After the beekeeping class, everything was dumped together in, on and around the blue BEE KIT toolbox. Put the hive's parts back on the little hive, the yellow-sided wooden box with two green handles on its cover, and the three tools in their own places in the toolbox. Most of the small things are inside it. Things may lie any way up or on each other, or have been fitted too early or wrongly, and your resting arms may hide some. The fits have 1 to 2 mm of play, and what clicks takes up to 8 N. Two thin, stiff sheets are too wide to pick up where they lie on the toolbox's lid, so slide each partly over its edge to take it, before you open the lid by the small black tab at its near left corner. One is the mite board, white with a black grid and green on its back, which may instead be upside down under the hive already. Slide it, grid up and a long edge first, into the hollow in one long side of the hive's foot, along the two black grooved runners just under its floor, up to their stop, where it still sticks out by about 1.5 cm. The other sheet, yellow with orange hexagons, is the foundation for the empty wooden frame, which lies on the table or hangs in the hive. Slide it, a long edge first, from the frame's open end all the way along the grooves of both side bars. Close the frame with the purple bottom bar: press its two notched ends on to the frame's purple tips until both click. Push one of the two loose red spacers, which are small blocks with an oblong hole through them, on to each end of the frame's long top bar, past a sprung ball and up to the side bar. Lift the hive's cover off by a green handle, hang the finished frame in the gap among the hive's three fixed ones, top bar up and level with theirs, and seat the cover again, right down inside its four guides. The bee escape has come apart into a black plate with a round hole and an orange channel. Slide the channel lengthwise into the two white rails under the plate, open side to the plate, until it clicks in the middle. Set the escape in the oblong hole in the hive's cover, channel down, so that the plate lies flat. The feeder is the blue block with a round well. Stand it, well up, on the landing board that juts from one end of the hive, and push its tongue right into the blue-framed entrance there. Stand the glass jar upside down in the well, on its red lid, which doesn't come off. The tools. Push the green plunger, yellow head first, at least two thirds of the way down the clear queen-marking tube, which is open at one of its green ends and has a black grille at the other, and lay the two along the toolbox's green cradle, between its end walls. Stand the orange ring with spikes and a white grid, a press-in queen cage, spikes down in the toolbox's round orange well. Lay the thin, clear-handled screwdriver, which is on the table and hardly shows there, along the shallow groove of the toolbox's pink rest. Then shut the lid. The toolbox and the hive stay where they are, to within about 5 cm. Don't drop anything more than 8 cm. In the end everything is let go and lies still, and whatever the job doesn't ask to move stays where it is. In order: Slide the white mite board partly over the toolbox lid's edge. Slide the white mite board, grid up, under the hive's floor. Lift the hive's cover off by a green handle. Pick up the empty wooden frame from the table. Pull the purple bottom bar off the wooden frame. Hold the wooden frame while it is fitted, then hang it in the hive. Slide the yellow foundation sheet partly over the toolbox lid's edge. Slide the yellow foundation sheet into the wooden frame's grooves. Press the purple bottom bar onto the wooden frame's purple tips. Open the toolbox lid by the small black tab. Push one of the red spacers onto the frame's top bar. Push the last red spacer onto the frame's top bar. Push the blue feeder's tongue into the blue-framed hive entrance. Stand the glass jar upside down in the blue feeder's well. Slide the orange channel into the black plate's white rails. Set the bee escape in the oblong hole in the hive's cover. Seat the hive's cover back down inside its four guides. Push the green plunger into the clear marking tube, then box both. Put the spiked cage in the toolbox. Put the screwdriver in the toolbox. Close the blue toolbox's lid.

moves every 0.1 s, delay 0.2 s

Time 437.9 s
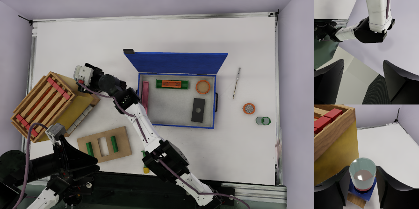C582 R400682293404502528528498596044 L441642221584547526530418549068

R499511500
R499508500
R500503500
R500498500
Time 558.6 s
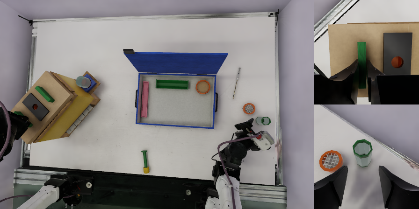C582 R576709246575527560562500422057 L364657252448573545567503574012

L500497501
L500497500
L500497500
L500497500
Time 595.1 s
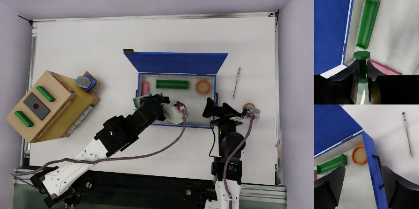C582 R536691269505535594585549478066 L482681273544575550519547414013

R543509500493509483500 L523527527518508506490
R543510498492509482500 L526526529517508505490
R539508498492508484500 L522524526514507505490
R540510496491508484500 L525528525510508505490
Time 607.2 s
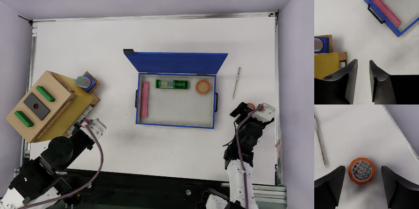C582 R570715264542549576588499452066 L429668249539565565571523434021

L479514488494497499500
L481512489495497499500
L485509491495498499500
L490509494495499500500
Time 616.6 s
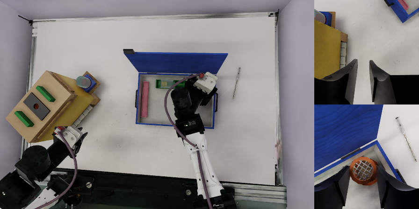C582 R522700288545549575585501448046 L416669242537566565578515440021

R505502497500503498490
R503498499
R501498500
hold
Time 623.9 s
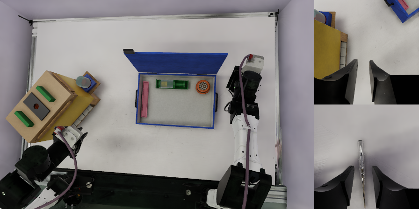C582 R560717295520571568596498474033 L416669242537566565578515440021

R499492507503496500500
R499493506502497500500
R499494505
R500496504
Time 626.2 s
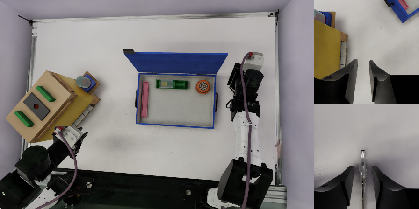C582 R560718300516568572598499479033 L416669242537566565578515440021

R498507494
R498505496
R499502498
hold
hold
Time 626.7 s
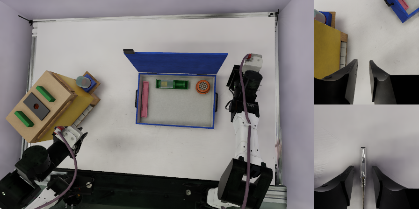C582 R560719298515569571598500480033 L416669242537566565578515440021

hold
hold
hold
R500499500500500500468
R500499500500500500468
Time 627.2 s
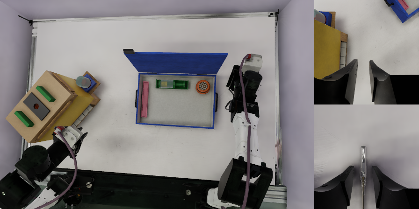C582 R560720298515569571598500480033 L416669242537566565578515440021

R500499500500500500479
R500499500500500500490
R500499500500500500490
R500499500500500500490
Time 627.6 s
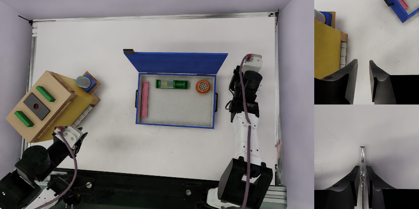C582 R560720298515569571598500480012 L416669242537566565578515440021

R500494500
R500489500
R500479498
R500469497
R500455494
R501440495
R502446499
R501459500
R501478499
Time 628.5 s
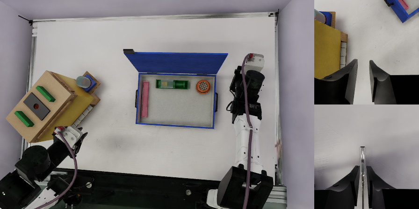C582 R559712296515570570598500480012 L416669242537566565578515440021

R500490497
R500490499
R501488500
R501488502
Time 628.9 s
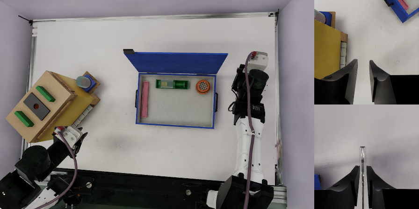C582 R559707296515569571598500480012 L416669242537566565578515440021

R501487503
R501489503
R501492502
R501496501
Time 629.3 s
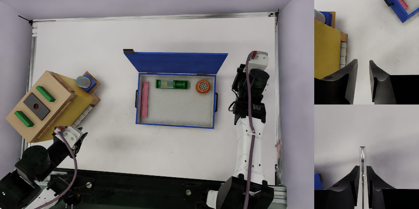C582 R559706296515570570598500480012 L416669242537566565578515440021

hold
hold
hold
hold
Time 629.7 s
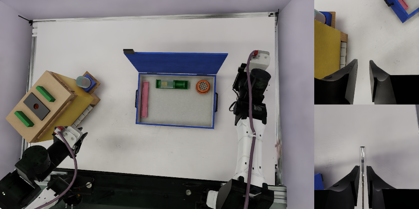C582 R560704296515569571598500480012 L416669242537566565578515440021

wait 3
R497495494
R495489488
R491477477
R486470466
R478470454498499502490
R472474447496499504490
R463487450494498505490
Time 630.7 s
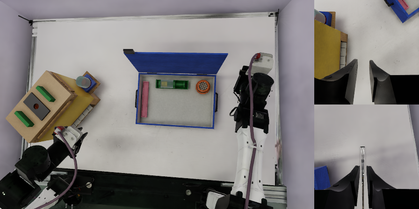C582 R558694291516566574598499480012 L416669242537566565578515440021

R457498456493498506490
R455508462492498507490
R455517469492499507490
R454519475493500506490
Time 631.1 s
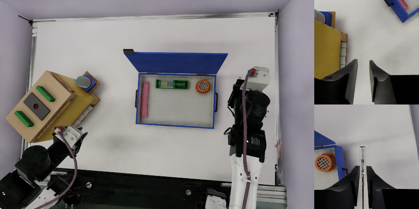C582 R548682280512564576599502484012 L416669242537566565578515440021

R453519480494501505490
R467518485494503504490
R469518489495504504490
R469518492495504503490
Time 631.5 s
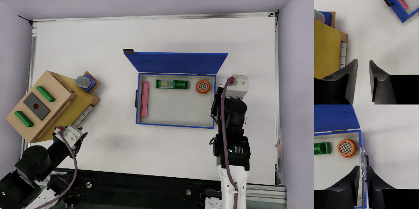C582 R533682274504566575599506489012 L416669242537566565578515440021

R460519493496503503490
R465518494496502503490
R467519496496504503490
R469521499496505503490
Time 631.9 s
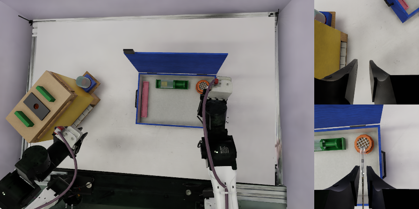C582 R521683273500566575599510491012 L416669242537566565578515440021

R462522501496504503490
R466522502496503502490
R467520506497504502490
R466515510499505502490
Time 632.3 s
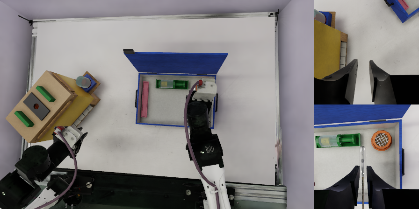C582 R510685272497567574599513493012 L416669242537566565578515440021

R458512512500504503490
R464510512501503502490
R465510512501504503490
R464511513501504503490
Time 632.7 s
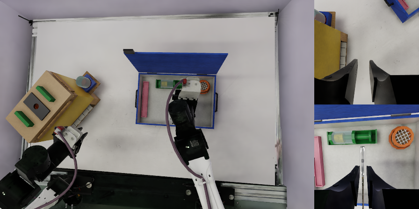C582 R501688273495569572599514493012 L416669242537566565578515440021

R457511514501504503490
R464511511501503502490
R465513511501503502490
R465513512501504503490
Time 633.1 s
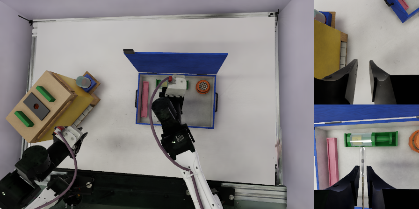C582 R489689275492569572598517495012 L416669242537566565578515440021

R461514514501503503490
R458518512501502503490
R464520510501502503490
R470520510501503503490
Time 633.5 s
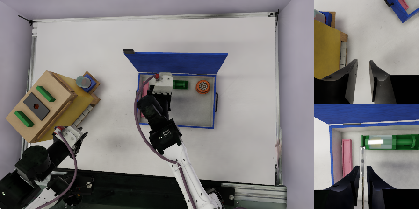C582 R476691278488568572598520497012 L416669242537566565578515440021

R480516509501503502490
R484515509501504502490
R486515507501503501490
R486517507501503501490
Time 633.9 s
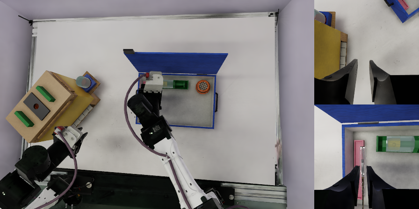C582 R469695279486568572597523498012 L416669242537566565578515440021

R486519505
R488517505
R490517505501503500490
R491517505501503500490
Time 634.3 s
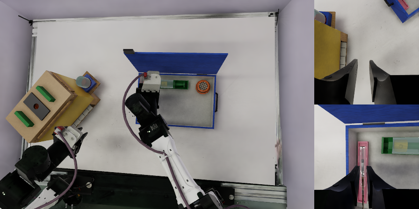C582 R466697280484567572597524498012 L416669242537566565578515440021

R492518505501503500490
R493519504501503499490
R495519502500503499490
R497518501500503498490
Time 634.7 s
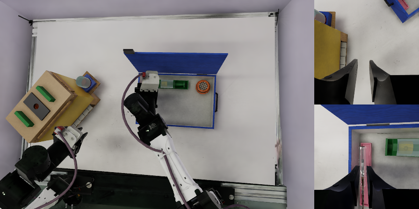C582 R464698281484566573597526499012 L416669242537566565578515440021

R498518500499503498490
R498519500499503498490
R499519499498503498490
R499518499498503498490
